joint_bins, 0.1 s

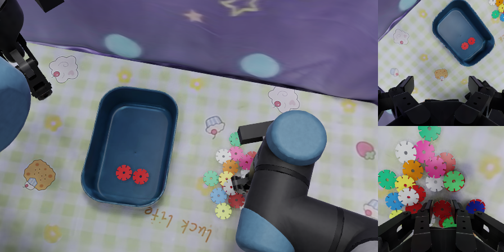R joints -192 -100 155 -144 -90 -30, 274 -153 27, -1 0 -100, 31 -95 0, 30. L joints -204 -117 116 -89 -90 19, 326 230 311, -1 1 -100, -68 -73 0, 85. Camera 79 -35 802, 37 5 -93, 13 -99 0

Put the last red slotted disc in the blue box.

128 123 126 135 128 128 90 128 128 128 128 128 128 255
